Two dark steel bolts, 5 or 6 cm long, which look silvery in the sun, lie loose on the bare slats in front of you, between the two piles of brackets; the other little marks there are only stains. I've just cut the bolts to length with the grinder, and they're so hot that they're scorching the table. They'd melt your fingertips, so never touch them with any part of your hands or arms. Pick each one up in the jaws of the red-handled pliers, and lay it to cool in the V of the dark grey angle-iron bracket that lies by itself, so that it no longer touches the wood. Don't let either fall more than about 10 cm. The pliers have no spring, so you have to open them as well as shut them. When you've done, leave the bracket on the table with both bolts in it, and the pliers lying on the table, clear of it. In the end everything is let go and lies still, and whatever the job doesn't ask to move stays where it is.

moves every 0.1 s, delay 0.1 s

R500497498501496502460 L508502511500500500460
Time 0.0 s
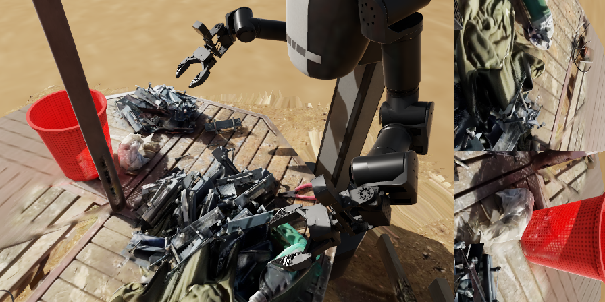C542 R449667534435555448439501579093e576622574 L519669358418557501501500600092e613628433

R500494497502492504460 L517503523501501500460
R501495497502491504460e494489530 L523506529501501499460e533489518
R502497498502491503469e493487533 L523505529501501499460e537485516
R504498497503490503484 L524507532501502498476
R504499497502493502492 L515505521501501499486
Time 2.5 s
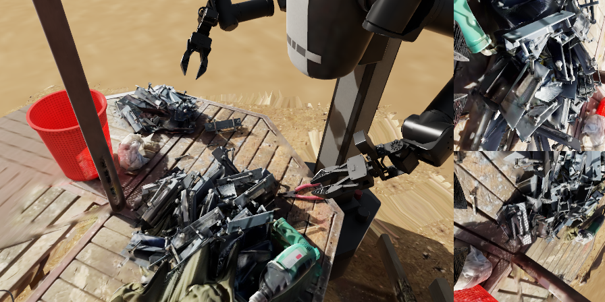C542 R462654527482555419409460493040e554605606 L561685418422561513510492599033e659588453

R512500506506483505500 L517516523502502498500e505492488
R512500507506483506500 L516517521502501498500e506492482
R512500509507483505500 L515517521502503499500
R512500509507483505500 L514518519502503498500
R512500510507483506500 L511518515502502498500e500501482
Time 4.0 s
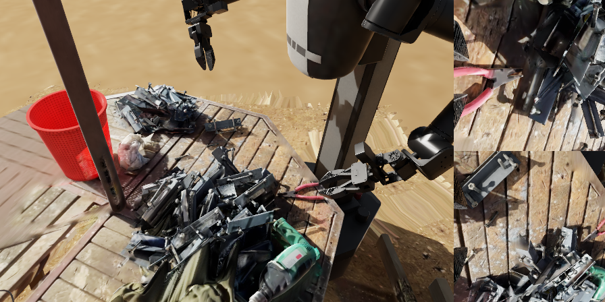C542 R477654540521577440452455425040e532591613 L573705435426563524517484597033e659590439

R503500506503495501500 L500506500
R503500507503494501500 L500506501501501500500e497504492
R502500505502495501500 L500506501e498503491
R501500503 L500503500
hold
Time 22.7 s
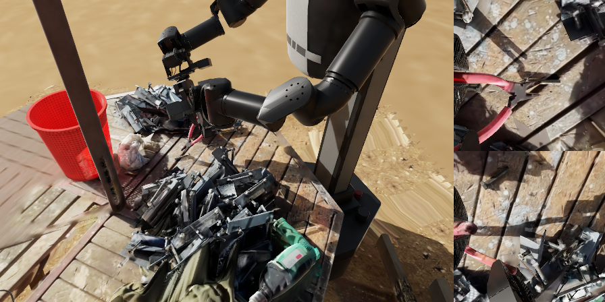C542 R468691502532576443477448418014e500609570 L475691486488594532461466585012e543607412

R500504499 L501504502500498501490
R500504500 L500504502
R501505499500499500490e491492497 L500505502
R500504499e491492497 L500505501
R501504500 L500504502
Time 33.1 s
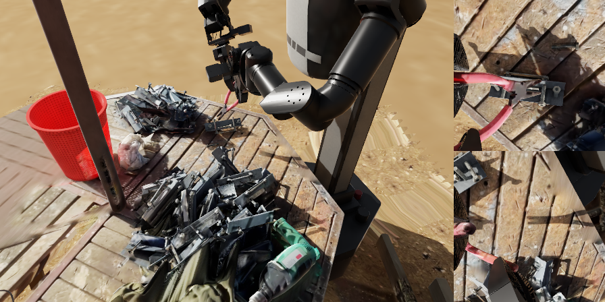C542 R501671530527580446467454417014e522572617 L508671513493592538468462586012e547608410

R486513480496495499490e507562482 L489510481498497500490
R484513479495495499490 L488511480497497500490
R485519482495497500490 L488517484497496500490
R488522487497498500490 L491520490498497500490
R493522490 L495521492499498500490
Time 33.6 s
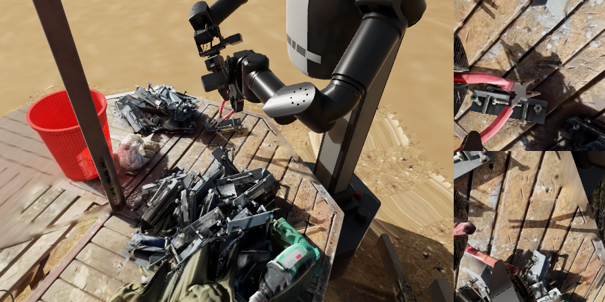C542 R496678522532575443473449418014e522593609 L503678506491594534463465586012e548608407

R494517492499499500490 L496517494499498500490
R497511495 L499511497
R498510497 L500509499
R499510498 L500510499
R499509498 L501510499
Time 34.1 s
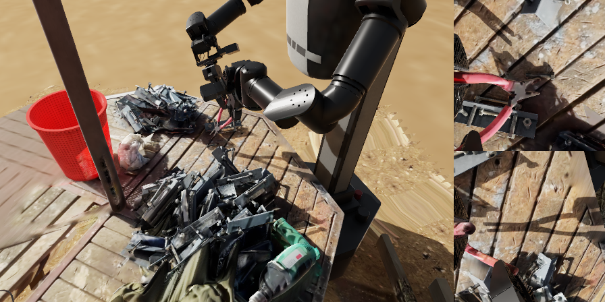C542 R494685520533575442474449418014e521601602 L501685503490594533462466586012e549609408

R499507498 L501508500
R499507498 L501507500
R500507498 L501507500
R500506498 L501507500
R499505499 L501506500
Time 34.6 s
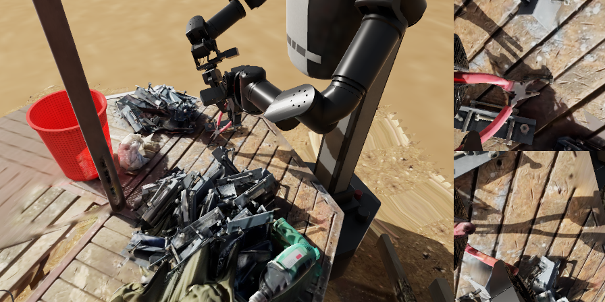C542 R494689519533575442474449418014e521603600 L501688503490594533462466586012e549609408

R500503499 L501503500
hold
hold
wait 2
R500502498 L501502500
R501504498499501500490 L501503499499501500490
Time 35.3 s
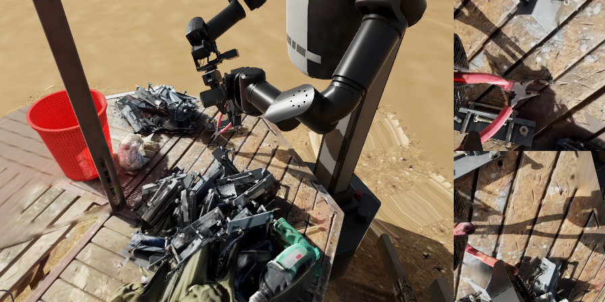C542 R494690519533575443474449418014e521604600 L501690502491594533461466586012e549610409

R501505498499502501490 L500504498499502500490
R501506499499503501490 L500505499500503501490
R501505499 L499504499
R501505499 L500504500500501500490
R500506499499501500490 L499505500
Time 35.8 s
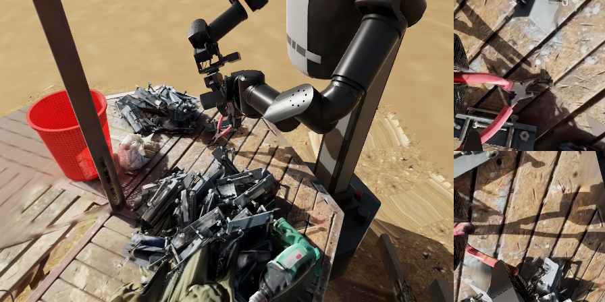C542 R495693519531574441472447420014e522605599 L502692502491594532464467587012e549609409

R500505499 L499505500499501501490
R499505500 L499504500
R499505500 L499505501
R499505500 L499505501
R500506499 L499505501
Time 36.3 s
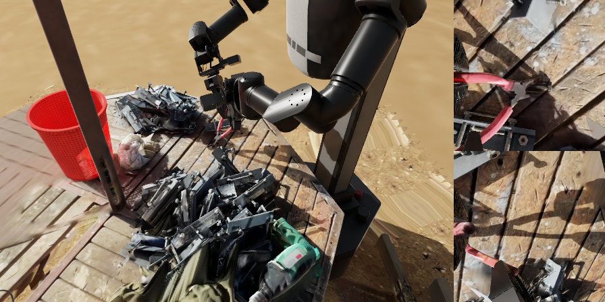C542 R494696519531574440472447420014e522606598 L501695501491594531465467588012e549610410

R500500500 L500500500
R500500500 L500500500
hold
hold
hold
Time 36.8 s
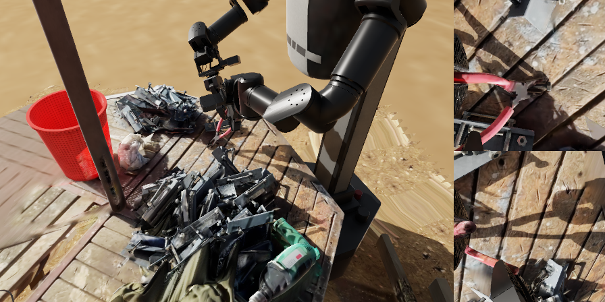C542 R494696519531574440472447420014e522606598 L501695501491594531465467588012e548610410

hold
R501500499501501501490 L500499502499499499490
R501499499503502502490 L499499504497498499490
R503499498505504503490 L499498506495496498490
R504499498505505503490 L500497508495496497490
R504499499503503501490 L500498506497497498490
R503499499503502501490 L500498506498498498490
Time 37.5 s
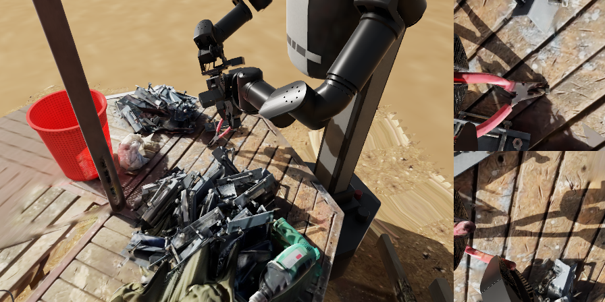C542 R495696517525578443469450419014e527605601 L500695503492597524460474588012e547611414

R503499498503502501490 L499498507498498498490
R504500498503502501490 L499498507498498499490
R504500498 L499498507
R504500497 L499497508
R503500498 L499497507
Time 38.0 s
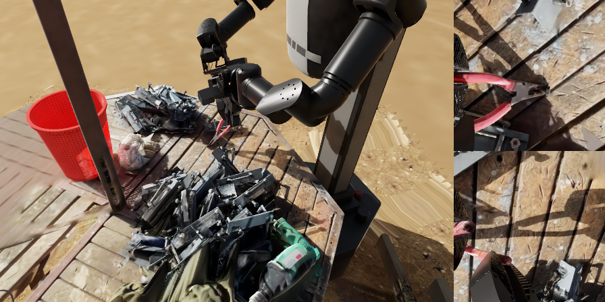C542 R495696516521581445468453418014e529604603 L500694504494598520456479587012e545611418

R504500498 L499498506
R504500498 L499498506
R504500498 L499498506
R504500498 L499497506
R504500498 L500497505
R504500497 L500497505
R504500497 L500497505
R504488499 L500486507
R505476500 L500474508
R506462504500501500490 L501460512503502500490
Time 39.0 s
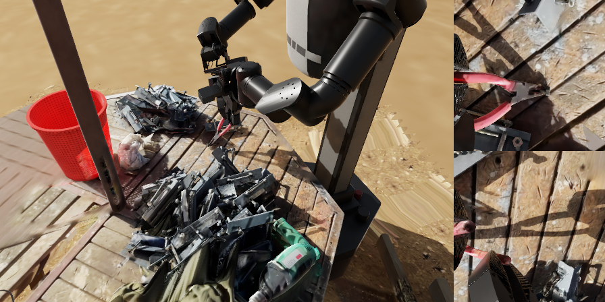C542 R496693517522581446468454417014e529602605 L501692505494598520456480588012e545611418

R508455507502502500490 L503454515505503500490
R514459518504504499490 L507458524507505500490
R519466525505505498490 L512465532509506500490
R521482527506505498490 L514481533508506499490
R518494523505504498490 L512493529507505499490e492495508
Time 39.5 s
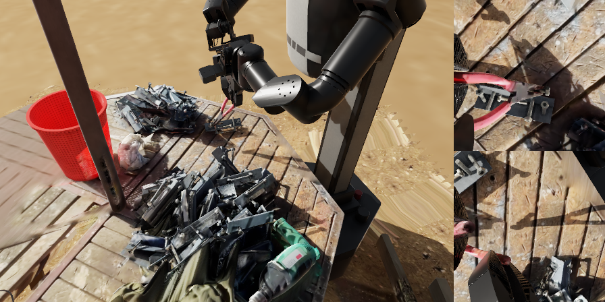C542 R500676526518585451461460417014e532583617 L504675514497596528462473588012e542609418

R516499519504503498490 L510498526506504500490e492495506
R511499514503503499490 L506497520505504501490
R509499508 L504497516504503500490
R507502505501502499490 L502500512503502500490
R506505503 L501502511503501501490
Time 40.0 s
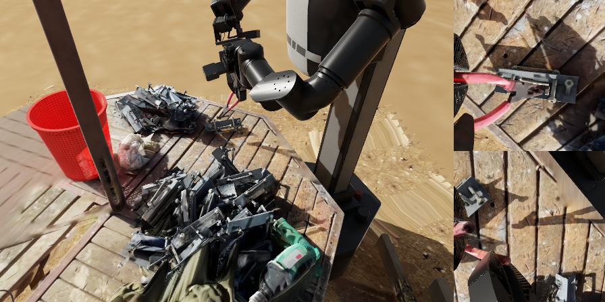C542 R505675535517588456456467417014e540578620 L508676522501594535466468588012e540608421

R505505502501501499490 L501502509503501501490
R505504501 L501502508503502500490
R505504501 L501501508503502500490
R506505501500501499490 L502501508
R506505501 L502502509
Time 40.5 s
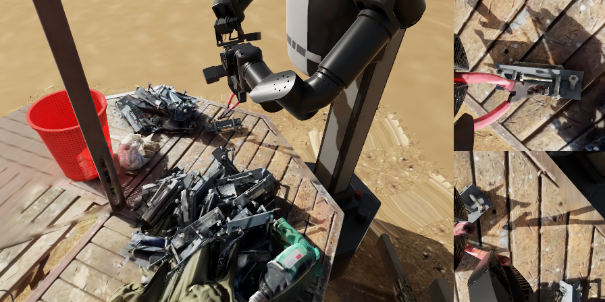C542 R506678537517589457455468417014e541579620 L509678524502593537468465588012e541609421

R505503500501501499490 L501500508
R503501499 L500497506
R503499498 L500496506
R503499498 L499496506
R502499498 L499496505
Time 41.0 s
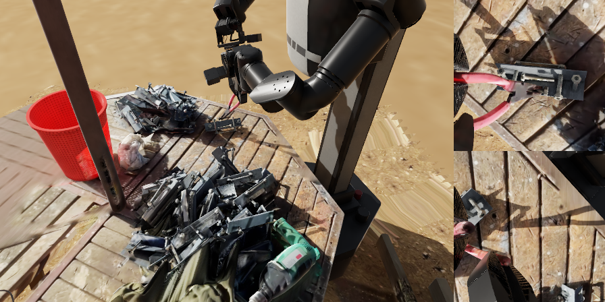C542 R506679537517589459454470417014e542579620 L509680525502593537468465588012e541609422

R502499498 L499496505
R503499498 L499496505
R503499498 L499496505
R503499498 L499495505
R500502497 L497499504503501501490
R497506496 L494503503
R497512496 L494509503
R499515496 L496513503
R502510497 L498507504
R502508497 L499506504
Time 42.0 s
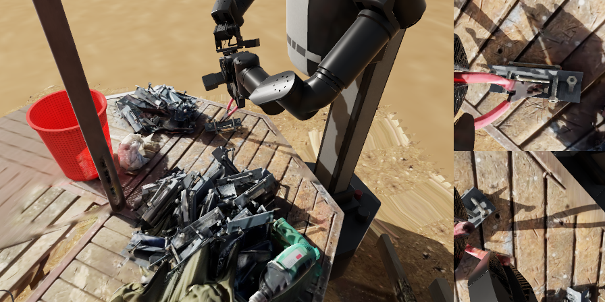C542 R505684537516590459454470417014e538580619 L508685525502592538469464588012e541609423

R502510497 L499507504
R503509498 L500507504
R502504499 L501503501
R501500501 L501500499e506505499
Le506505499
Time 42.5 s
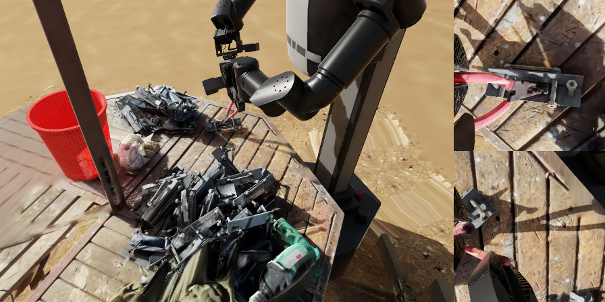C542 R505688537517589459454470417014e537582618 L508689525501592539469463588012e542610423

R500499502498499499490 L500500497502501500490
R499499503496498498490 L500501495503502501490
R498500502497498499490 L499501495503501501490
R498500501497498499490 L499501494503501502490
R498500501497498499490 L499502494503502502490
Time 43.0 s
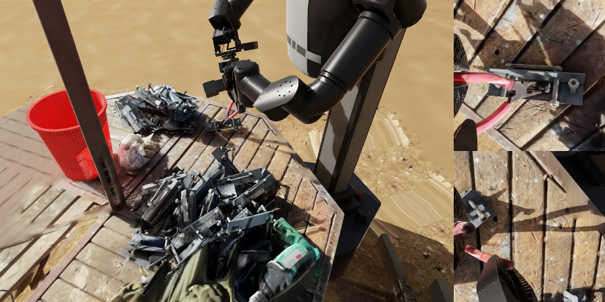C542 R505688538520587455456467417014e535582618 L508689524501590543472459587012e544611421

L499501496
L499500498
hold
hold
R500489500 L500490498
R500479499 L500479498
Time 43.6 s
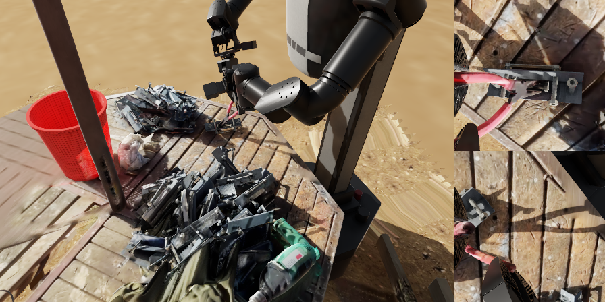C542 R505687538521586454456466417014e534582618 L508689523501589545474457586012e544611418

R500468494 L499468494
R502463489501500501490 L501462491499499499490
R502470484502501502490 L501468488498498499490
R503479481503502502490 L500477486497498499490
R502490488 L500488492
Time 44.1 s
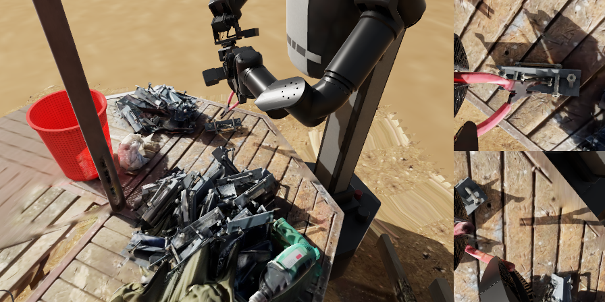C542 R505673533520587456456468416014e537576621 L509674519501590543472459587012e544608414

R501496496 L499496497e503503499
Le504504501
hold
hold
hold
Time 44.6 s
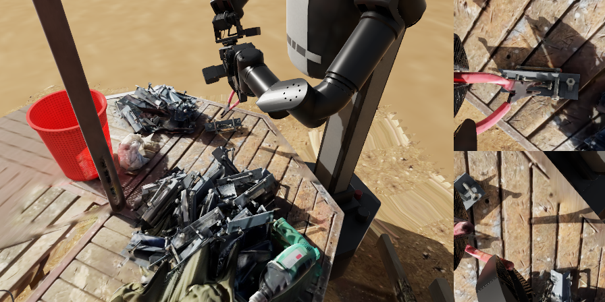C542 R506672532519588457455468416014e538577621 L509672517501591542471460587012e545608413

R500500499500500500527
R500500499500500500527
R500499500499500500522
R500499500499500500509
R497488507
R494477514
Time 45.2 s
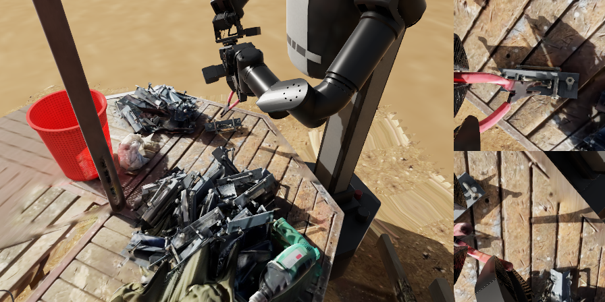C542 R506671532519588456455468416039e539577621 L509672518501591542471460587012e545609412

R489476519 L508509494498504507490
R488479520 L515518488497508514490
R486483523500500501540 L523525486497510515490
R485485524500500501540 L522526485498510515490
R483489528501501500540 L521527483499510516490
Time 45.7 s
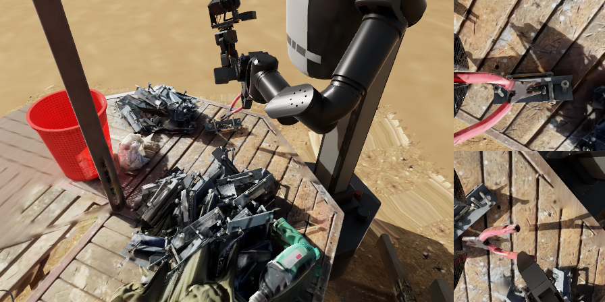C542 R501660542519588456456467416057e545576622 L513679513487591540489459590012e550609407

R482491529500501500526 L520529482499510516490
R481494531500501500515 L520530481499510515490
R480496532501501500507 L519529481500509514490
R487498520 L514519487500505508490
R486499520 L513518488500505507490
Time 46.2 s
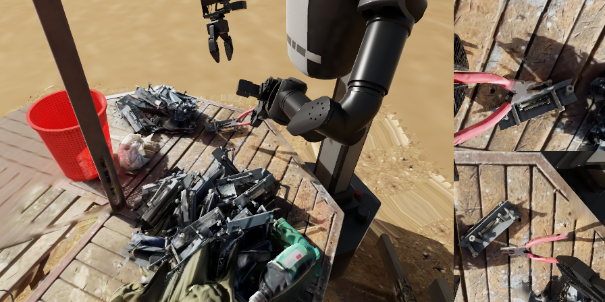C542 R493657555519588456455468416093e544574622 L520691506469585543515460590012e561610399

R483500526 L509518488501507513490
R483500522 L511519486499504509490
R484502521 L516520491496500509490
R483503525 L515520497495497516490
R488503518 L525527499495497516490e537524516
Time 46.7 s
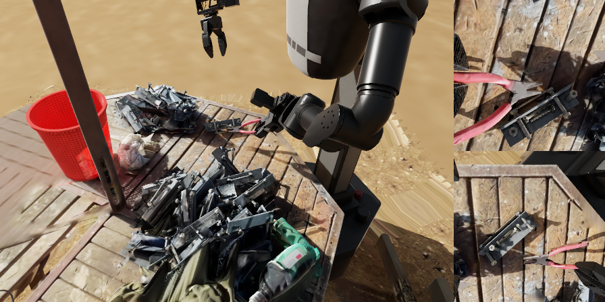C542 R485658567519588456456468416093e539572622 L523700500452577542528468590012e570612396

R495501505 L528529500495498515490e538524520
L517518499497498508490
L512516499497499507490
L504514498497499512490
L510518498496500510490
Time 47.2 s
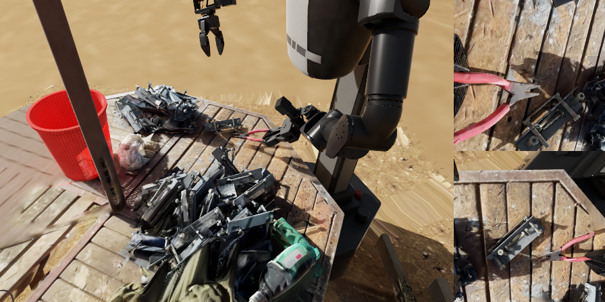C542 R483658570519588457455469416093e536572622 L531709499434567535531482593012e583621404

L509513499497500506490
L504509500499500503490
L502508500499500502490
L502507500
L501505500499500502490
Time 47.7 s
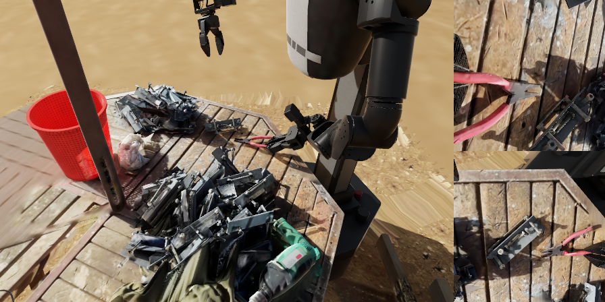C542 R483658570519588457455468416093e536572622 L534716498429563532532488594012e586624409

L501505500
L501505500500500502490
L501506500499500502490
L502506499
L501503499
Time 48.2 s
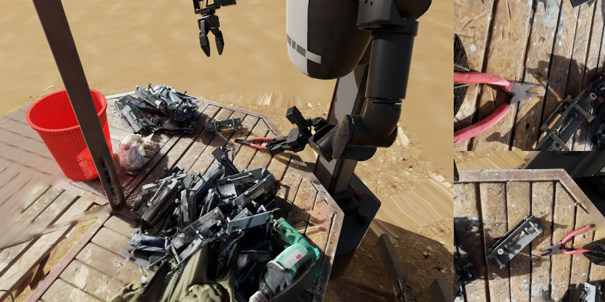C542 R483658570519588457455468416093e536572622 L534718498427561532533490594012e587626412

L501502498
L501502499
L501502499
L501502498
L501502498
L501502499
L501502499
L501502498
L501501498
L501501499
L501502499
L501502498
L501501498
L501501499
L501501499
L501501499
L501501498
L501501498
L501501499
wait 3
L501501499
hold
L500501499500500500522
L500501499500500500522
L500500500500500500518
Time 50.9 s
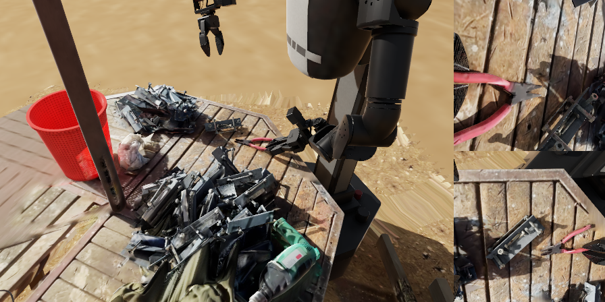C542 R483658570519588457455468416093e536572622 L534719498427561531533491594019e588626412

L500499501500500500508
L500494501
L500488501
L501478499
L503470498
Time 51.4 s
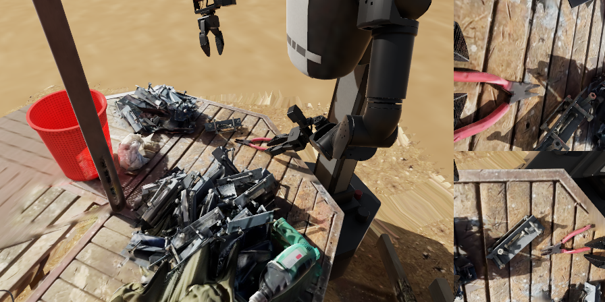C542 R483658570519588457455468416093e536572622 L535716498427561531533491594032e588625410

L506466498501500500540
L508466498501500500540
L510468496501500501540e512489481
L512469495501500501533e515489482
L512474494501499499521
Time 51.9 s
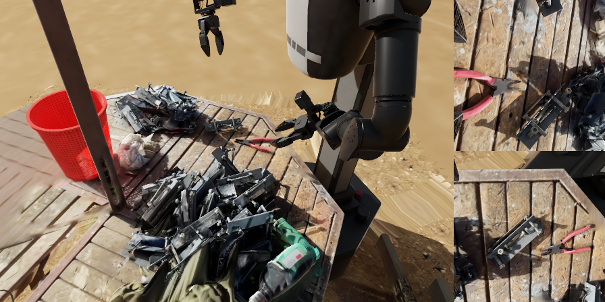C542 R483658570519588457455468416093e536572622 L539700496427561531533492594075e589620402

L510476496501500500512
L505486498501500500505
L501496499
L498499500
L498499500
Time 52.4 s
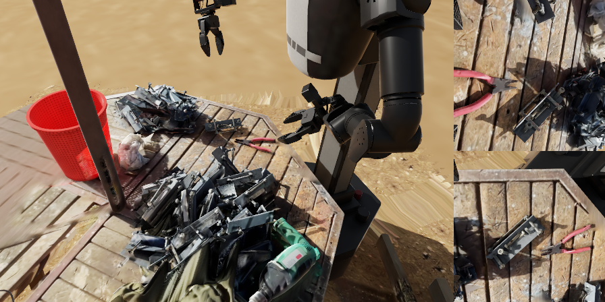C542 R483658570519588457455468416093e536572622 L543693495427561531532491594092e592617397

L498499500
L498499500
hold
hold
hold
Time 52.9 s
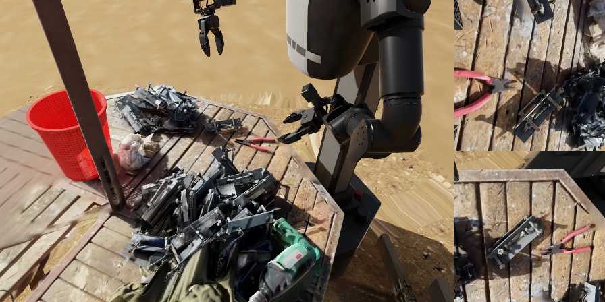C542 R483658570519588457455468416093e536572622 L543693495427561531532490594092e592617397

hold
hold
hold
hold
hold
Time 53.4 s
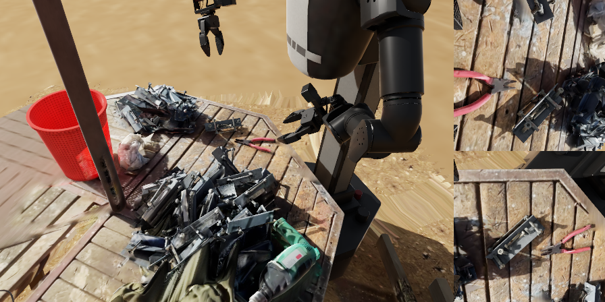C542 R483658570519588457455468416093e536572622 L543693495427561531532490594092e592617397

hold
hold
hold
hold
hold
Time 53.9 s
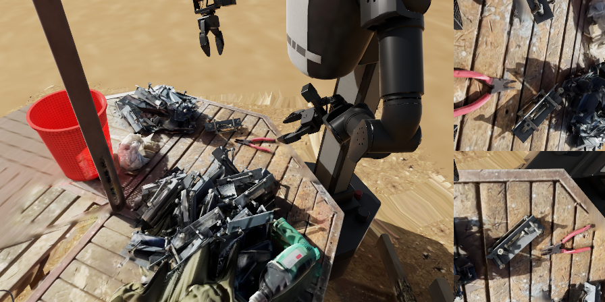C542 R483658570519588457455468416093e536572622 L543693495427561531532490594092e592617397

done
